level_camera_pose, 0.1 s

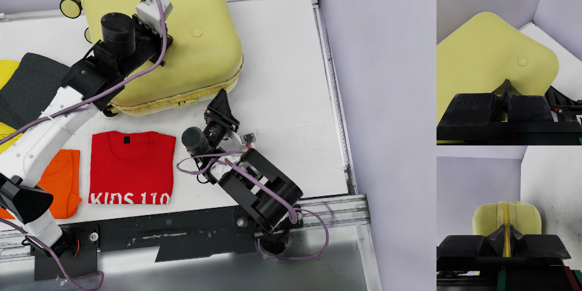R 16 763 298, 53 6 85, -3 100 -5, 9. L -121 631 397, 50 40 77, 84 1 -55, 0. Camera 885, 0 98 20, 100 0 0
R504691325553506585497600495009 L470658349550540577584501445000

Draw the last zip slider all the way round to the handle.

R503691324553505585498600495008 L470659349551540576583501444000
